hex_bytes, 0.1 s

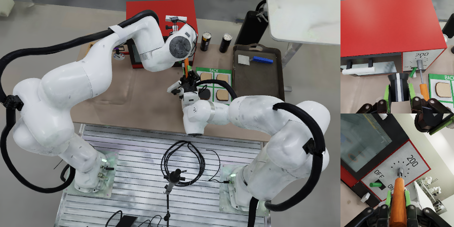R 104 988 658, -6 0 100, 61 -79 4, 24. L 31 866 693, -4 78 62, 100 -1 7, 31. Camera 1170, 2 92 39, 100 -2 0

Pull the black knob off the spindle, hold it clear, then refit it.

8057FE8038057F9756FFF800800800800800800FE7
